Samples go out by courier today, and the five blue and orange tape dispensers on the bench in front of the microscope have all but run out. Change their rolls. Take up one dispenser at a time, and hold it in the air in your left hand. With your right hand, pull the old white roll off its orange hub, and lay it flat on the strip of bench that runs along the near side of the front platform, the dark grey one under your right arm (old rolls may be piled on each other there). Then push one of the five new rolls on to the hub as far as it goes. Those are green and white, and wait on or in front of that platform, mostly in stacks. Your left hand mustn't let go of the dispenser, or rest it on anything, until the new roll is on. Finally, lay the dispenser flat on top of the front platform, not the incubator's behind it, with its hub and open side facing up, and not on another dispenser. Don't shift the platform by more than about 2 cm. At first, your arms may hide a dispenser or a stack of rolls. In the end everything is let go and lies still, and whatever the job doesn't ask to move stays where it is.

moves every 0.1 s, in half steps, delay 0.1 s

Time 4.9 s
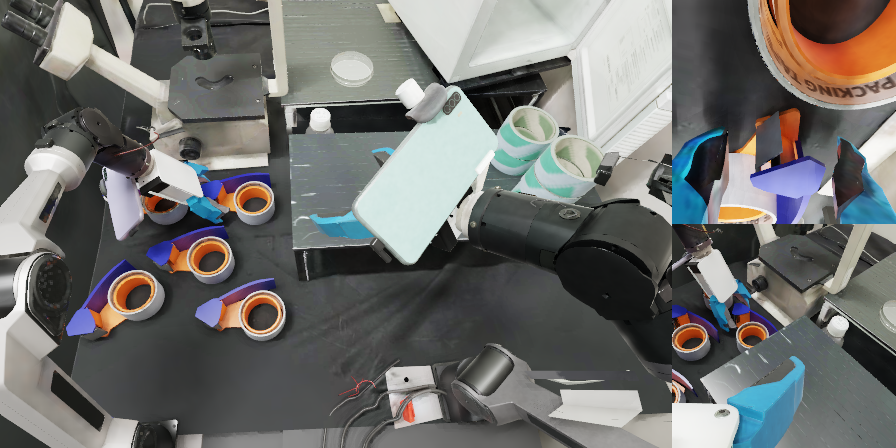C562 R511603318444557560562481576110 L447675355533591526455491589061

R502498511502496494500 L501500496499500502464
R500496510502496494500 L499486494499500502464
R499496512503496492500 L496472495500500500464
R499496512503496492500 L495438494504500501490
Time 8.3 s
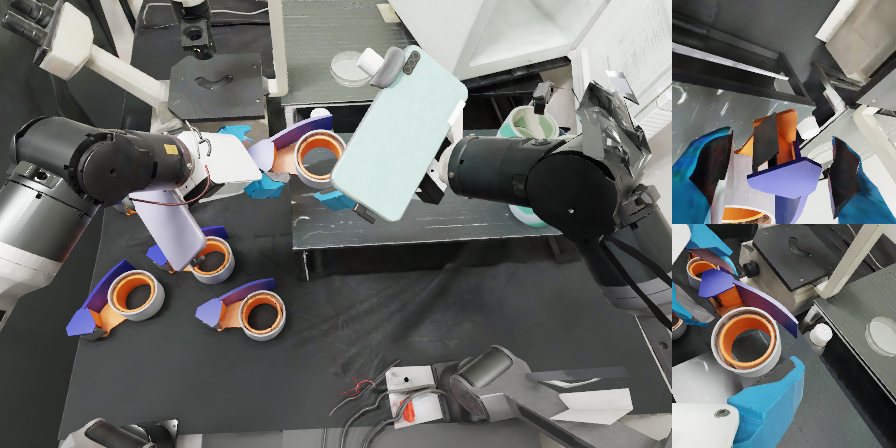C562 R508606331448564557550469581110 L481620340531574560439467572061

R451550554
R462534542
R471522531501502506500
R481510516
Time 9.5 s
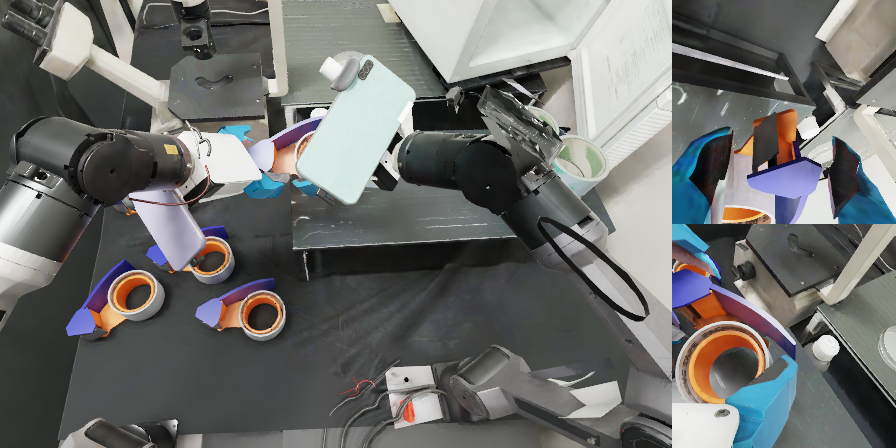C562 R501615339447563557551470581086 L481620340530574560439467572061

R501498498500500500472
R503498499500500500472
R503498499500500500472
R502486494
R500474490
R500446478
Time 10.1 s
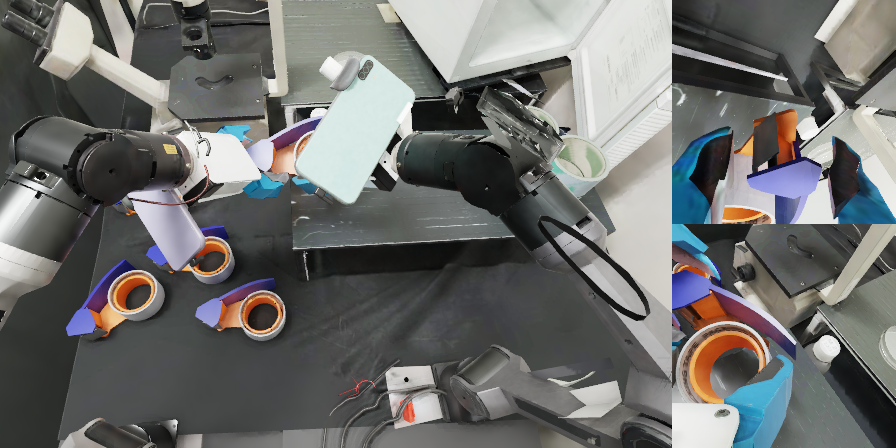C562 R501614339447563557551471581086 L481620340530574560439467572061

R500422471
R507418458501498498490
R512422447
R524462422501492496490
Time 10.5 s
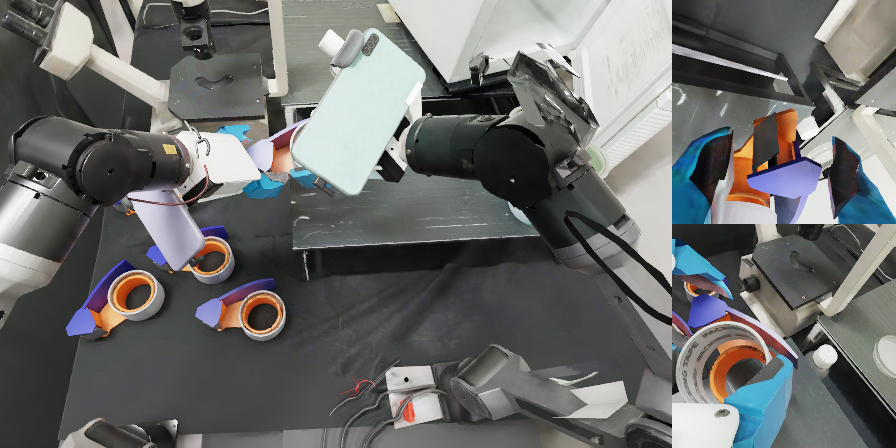C562 R500602333445562556550471582086 L481620340530574560439467572061

R534496405499490494490
R536540384495484494490
R534574373489482495490
R527602376483482496490
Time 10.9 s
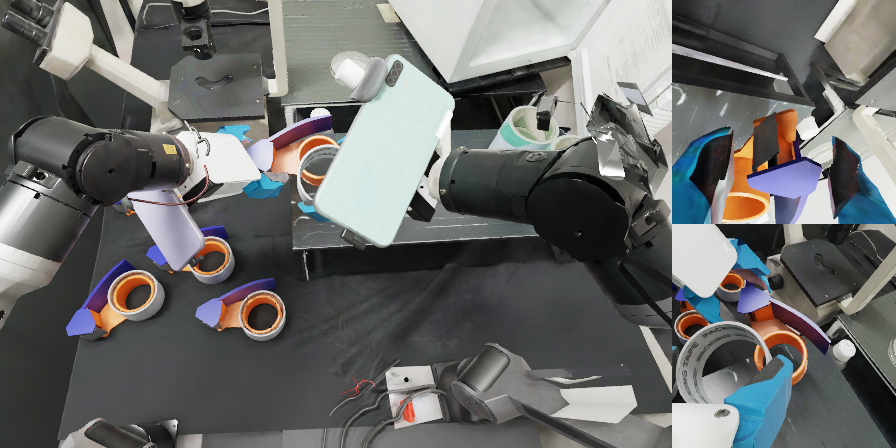C562 R505604315442564550542471586086 L481620340530574560439467572061

R518616382477482499490
R511628396473486501490
R503630407473488501490
R499636431477492499490
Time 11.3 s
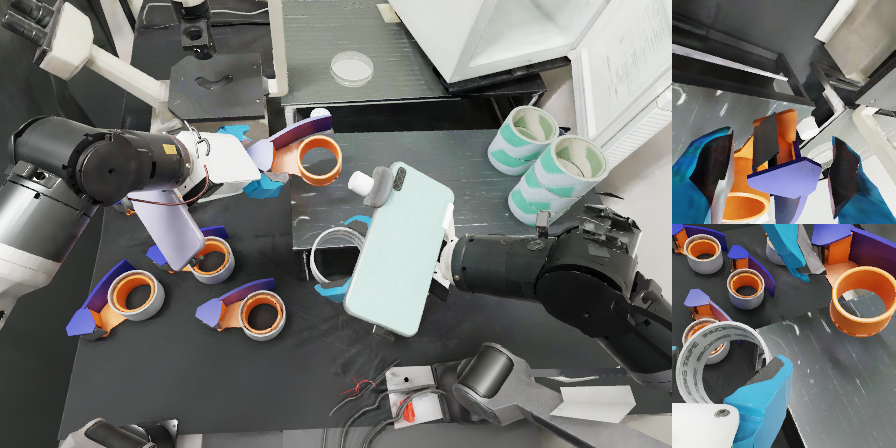C562 R509627296440572535534484593086 L481620340530574560439467572061

R496642446478494497490
R484640477480500498490
R472632502482504502490
R467612523490506508490
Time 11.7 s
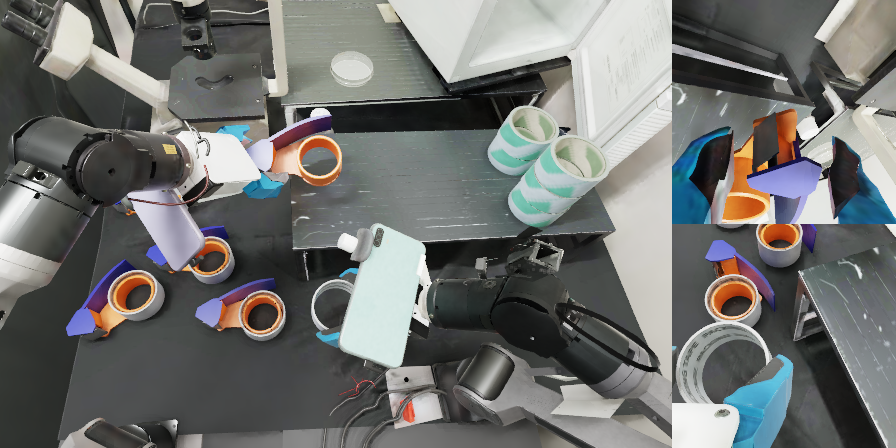C562 R508651288441577524532495595086 L481620340530574560439467572061

R471606536494510508490
R481584531498506506490
R490566522501504503490
R494544513
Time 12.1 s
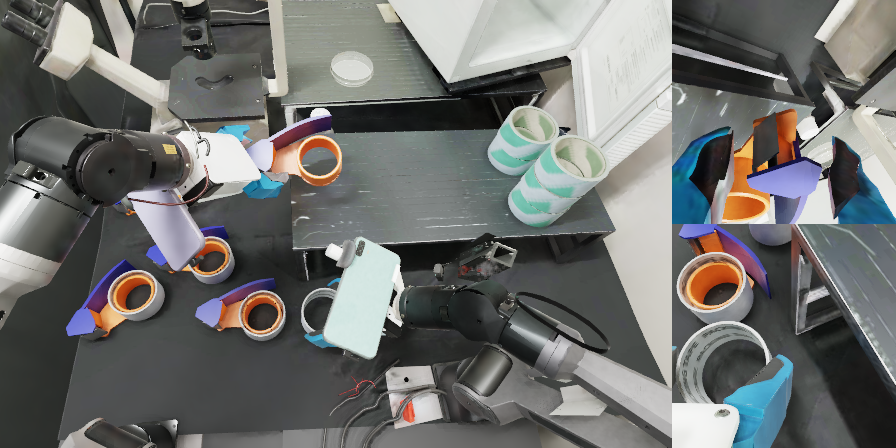C562 R504667291439576523534500594086 L481620340530574560439467572061

R497532508
R499518504
R499510502
R500506500
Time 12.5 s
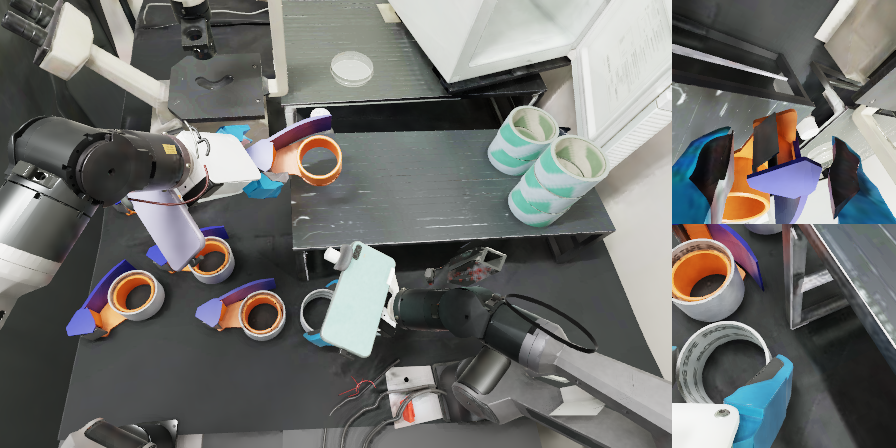C562 R504671292440576523535499594086 L481620340530574560439467572061

R500504500
R501506498
R501506498
R501504498498500499520
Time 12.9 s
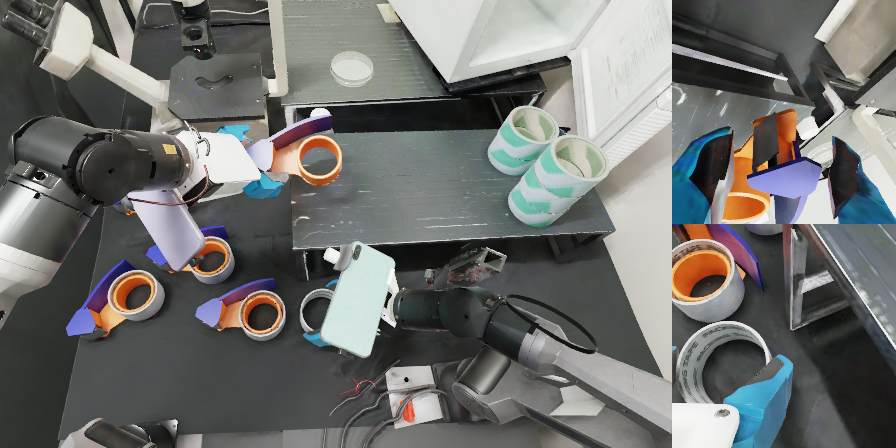C562 R504671292439576523535499594086 L481620340530574560439467572061

R500502500500500500520
R500502500500502500516
hold
hold
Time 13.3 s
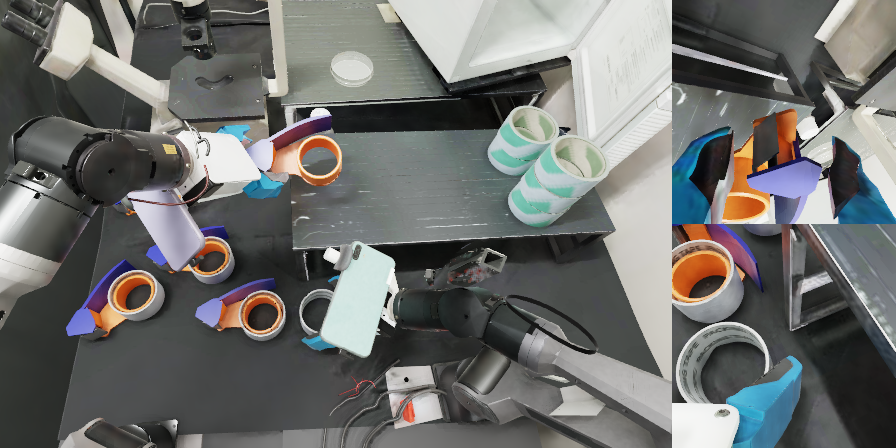C562 R504671293439576524536499593105 L481620340530574560439467572061

hold
hold
hold
hold
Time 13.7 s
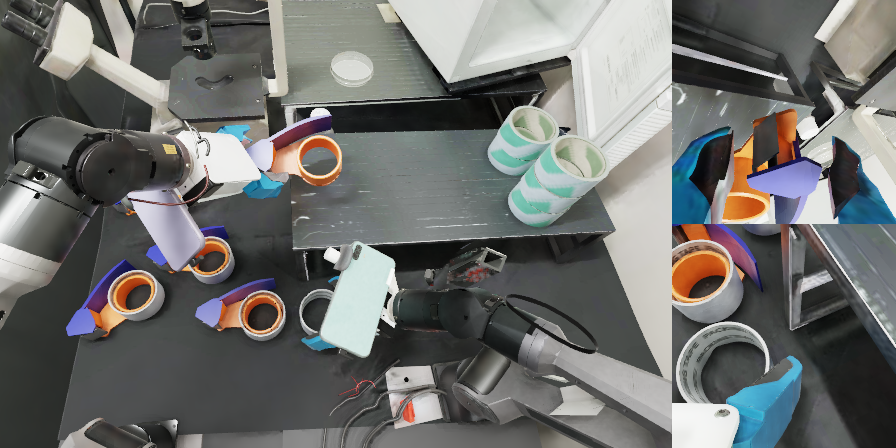C562 R504671292440576524536500593105 L481620340530574560439467572061

hold
hold
R500490500
R500482500
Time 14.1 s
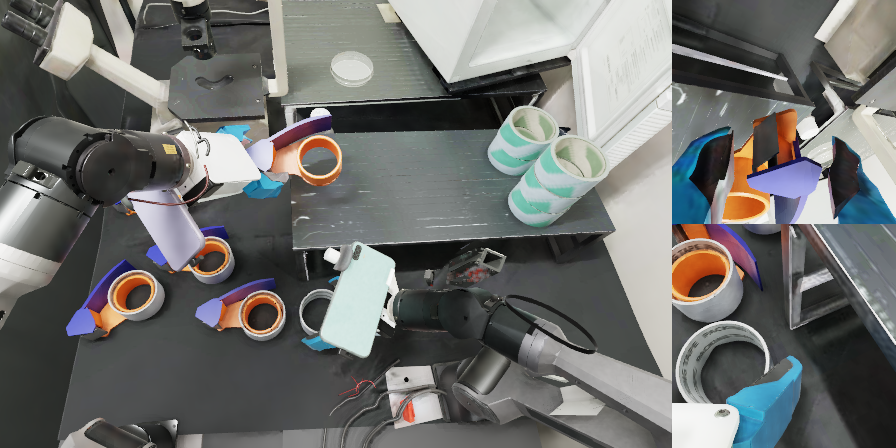C562 R504671292440576524536500593105 L481620340530574560439467572061

R499448497
R496414495
R517402482490510500509
R540410470481522499509
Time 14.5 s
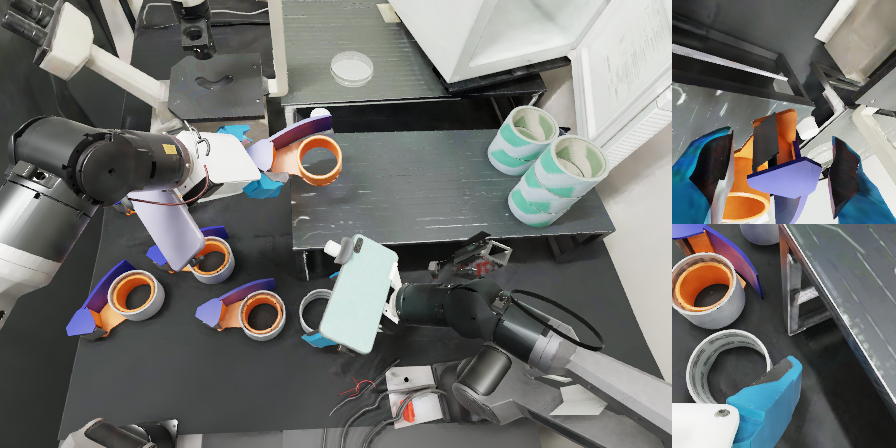C562 R504661293440576524537500593110 L481620340530574560439467572061

R574422471477542501500
R596428481478558504500
R610420513495566511500
R616410539510570514500
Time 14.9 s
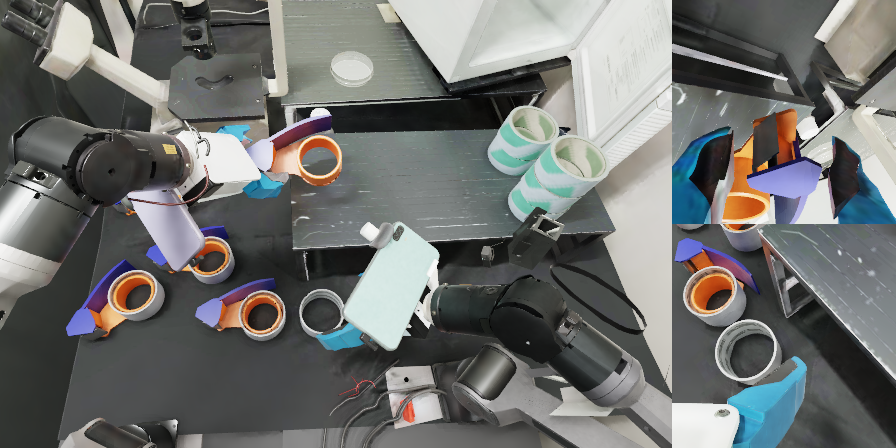C562 R517648290446578532561510578114 L481620340530574560439467572061

R618404557525568513500
R618404564532564510500
R623406565534564504500
R626406567532564500500
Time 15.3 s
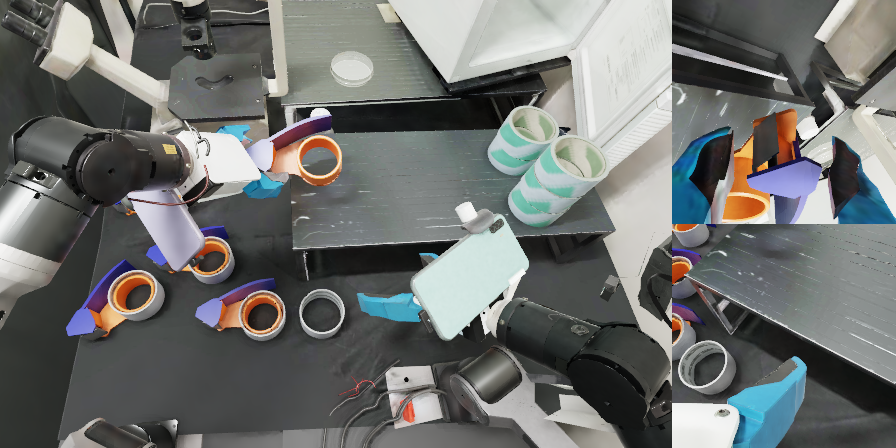C562 R536633300459566563586504552114 L481620340530574560439467572061

R630406565526566494500
R632406562523566491500
R634406559517564490500
R634410556511562488500
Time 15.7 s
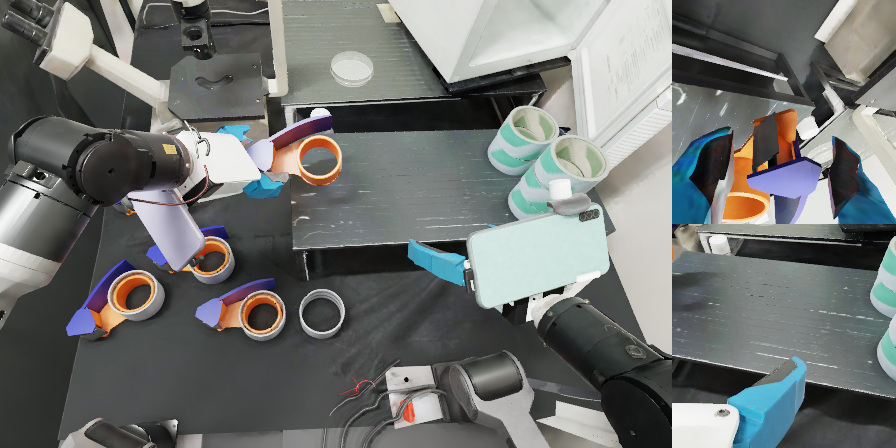C562 R557618311489557581599496516114 L481620340530574560439467572061

R640412555506564492500
R641414553502564494500
R641416560501562498500
R640422565501560503500
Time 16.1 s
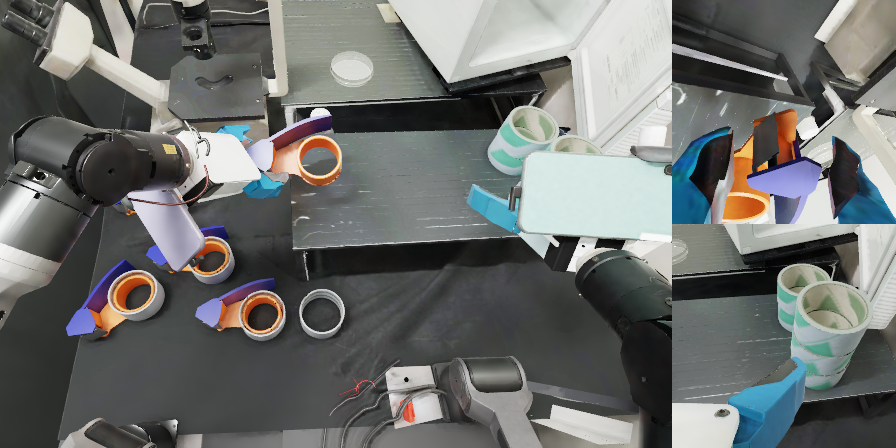C562 R579604321520556580598492480114 L481620340530574560439467572061

R624436563504552508500
R606442565508542510500
R566456555508526510500
R548466540509518508500
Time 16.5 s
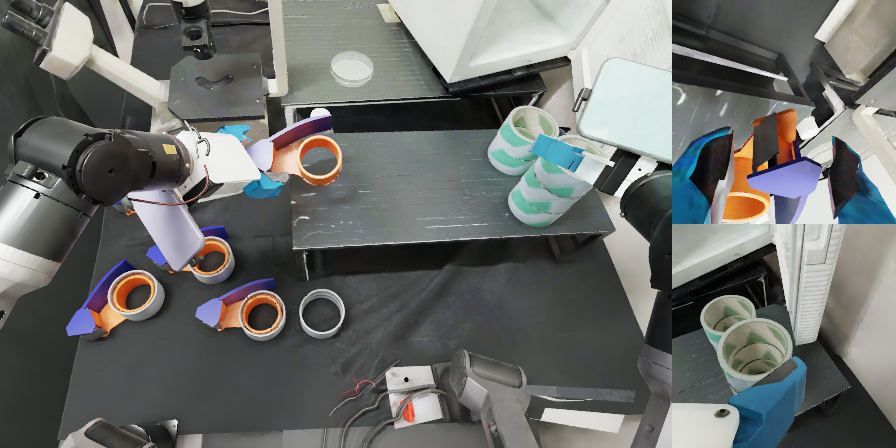C562 R597596332538558572589497455114 L481620340530574560439467572061

R525476520507510505500
R510480510506504502500
R501482506506500502500
R499484504
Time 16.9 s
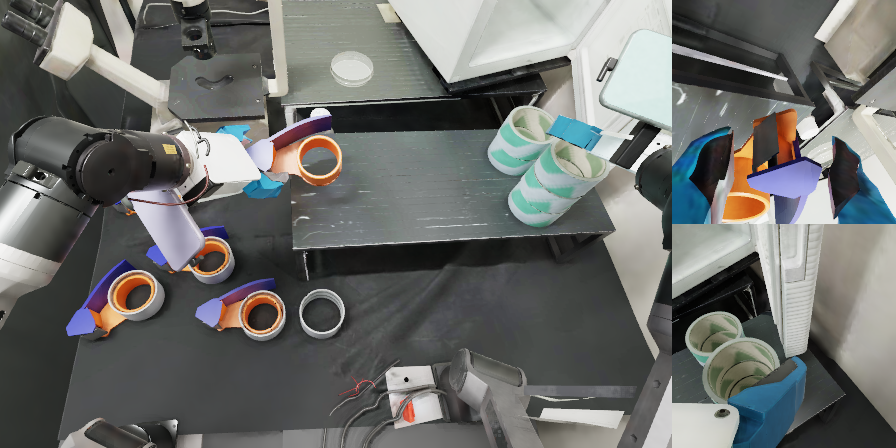C562 R601595334541558571587499451114 L481620340530574560439467572061

R499486504
R497486505
R501488503
R502490501
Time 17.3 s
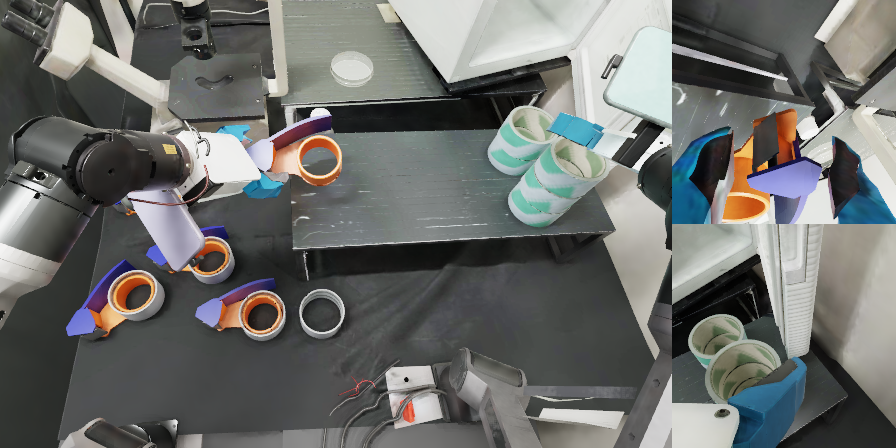C562 R601594334540557572587500451114 L481620340530574560439467572061

R500494500
hold
hold
hold
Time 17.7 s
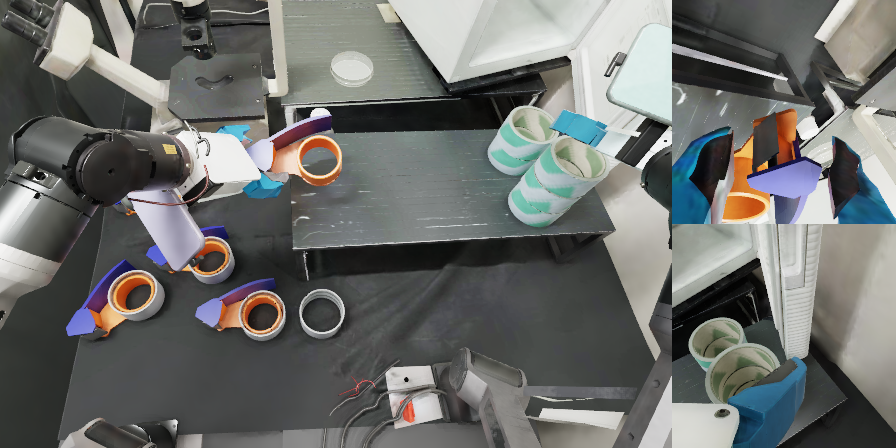C562 R601593334540556572587500451114 L481620340530574560439467572061

R501510503
R502520504500502500500
R506546512
R509568516
R511574515
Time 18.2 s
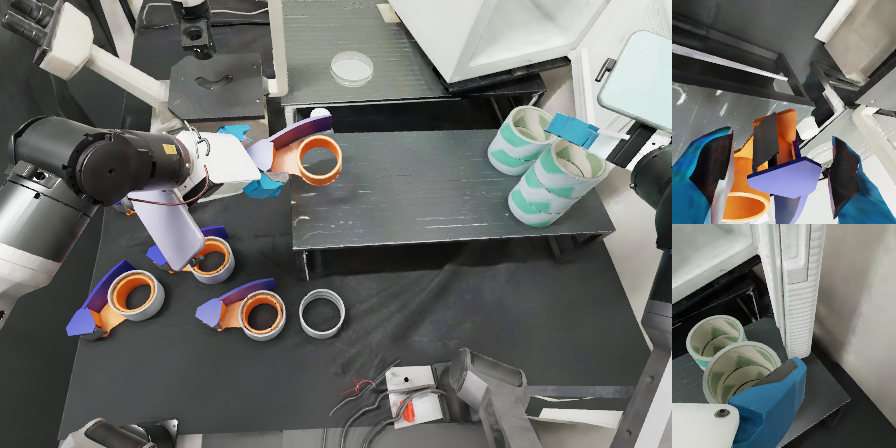C562 R601600337539558572587501451114 L481620340530574560439467572061

R512566511
R510546507
R509532504
R507516500
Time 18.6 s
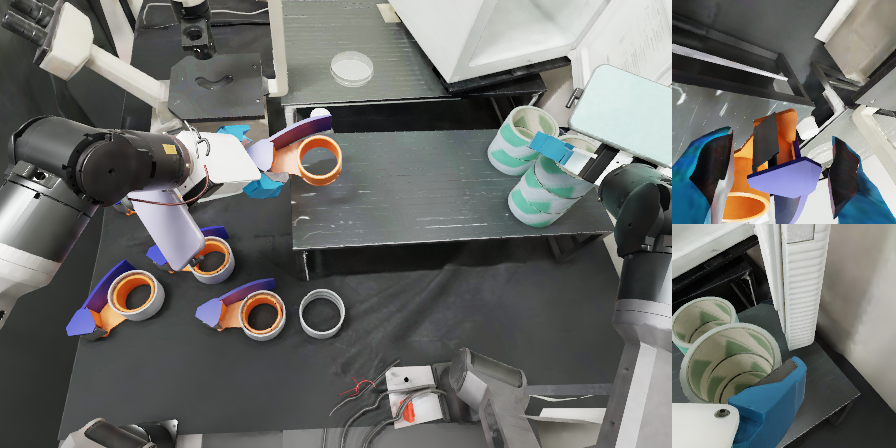C562 R602610339539558571588500452114 L481620340530574560439467572061

R505506496
R505500493
R505500493
R505500493
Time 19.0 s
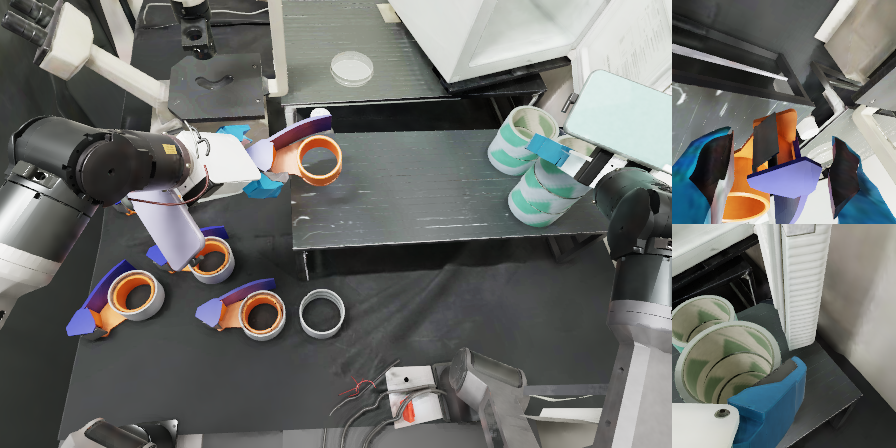C562 R602610339539558572587501451114 L481620340530574560439467572061

R505500493
R503502495499502497460
R502502497499502497460
R501502498498502499462
R498502499498500499467
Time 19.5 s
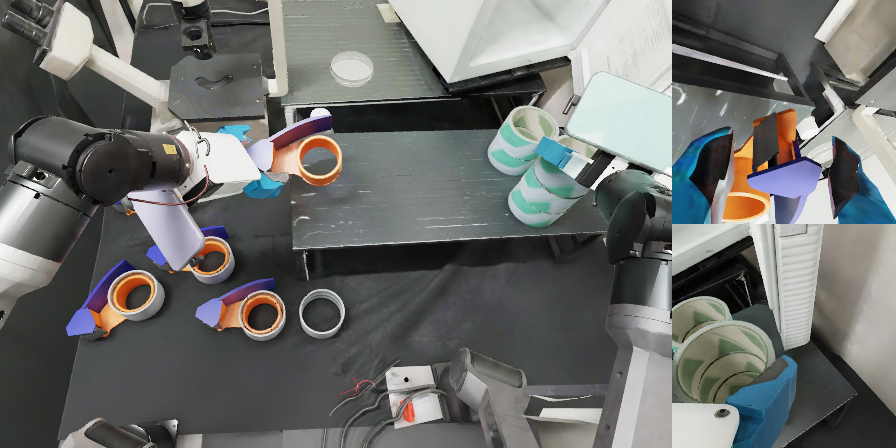C562 R603610339541557571586500450095 L481620340530574560439467572061

R498502499498500499467
R498502499500500500467
R498490499
R498476499
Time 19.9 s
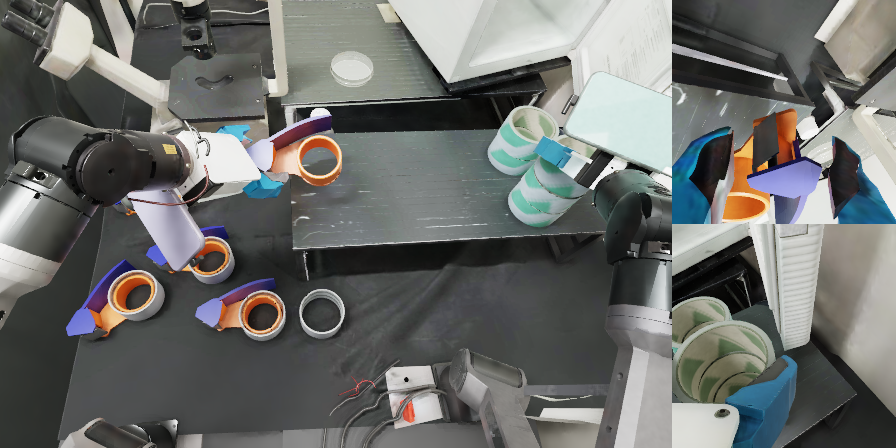C562 R603610339542557571586500450095 L481620340530574560439467572061

R496448499500498500490
R496420502
R466414503502482494490
R438422501501470488490
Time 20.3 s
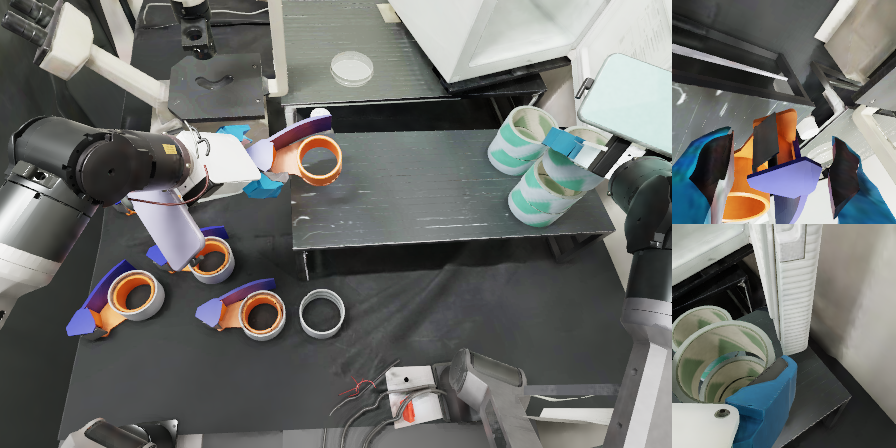C562 R603600338541556571587498451095 L481620340530574560439467572061

R393444497499448480490
R359456493501432474490
R338462488506422470490
R327464487512416469490
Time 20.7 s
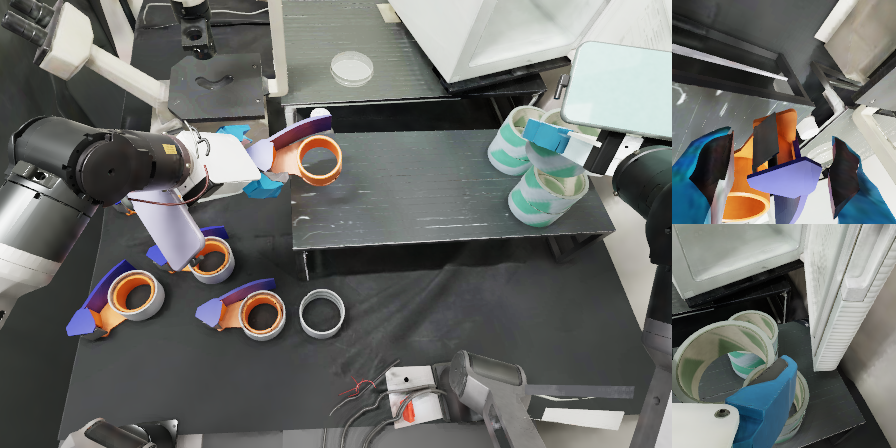C562 R583594337523553582597486482095 L481620340530574560439467572061

R325472486514414469490
R326478485516414470490
R326480485519414472490
R327476483524416475490
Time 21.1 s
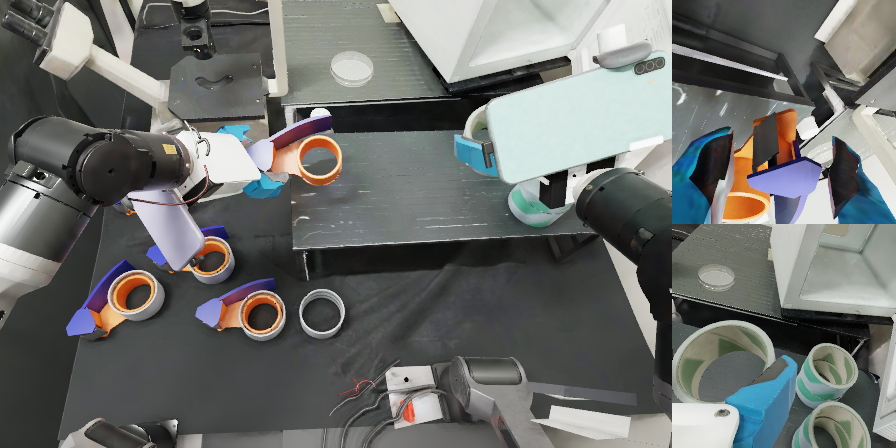C562 R555592334489548587591470528095 L481620340530574560439467572061

R327478480526418479490
R328478479529420483490
R328482479529422486490
R326484477531422487490
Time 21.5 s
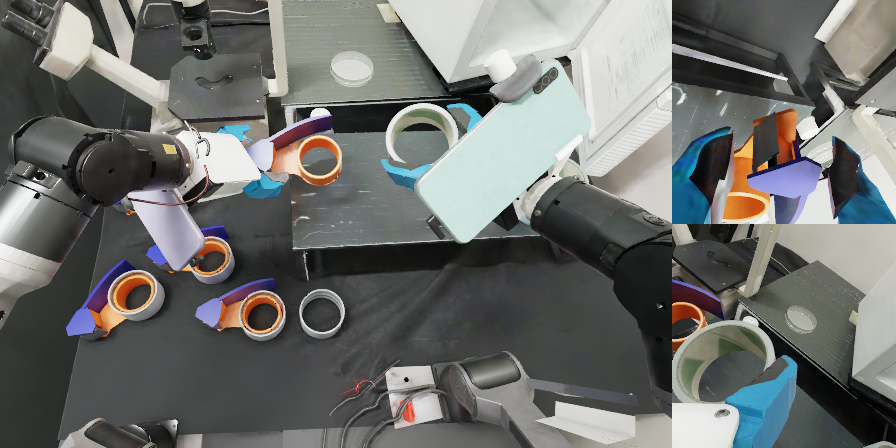C562 R527591329454541579565455561095 L481620340530574560439467572061

R339496484530430489490
R353510488527438489490
R392530501521456495490
R426542512516470499490
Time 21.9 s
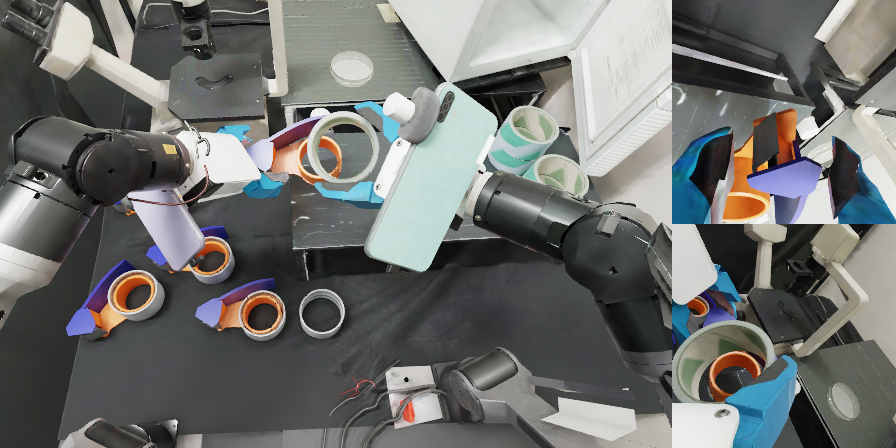C562 R503595326430537561534442574095 L481620340530574560439467572061

R462540520509486501490
R482528522508494503490
R495506518505500506490
R499494516504502505490
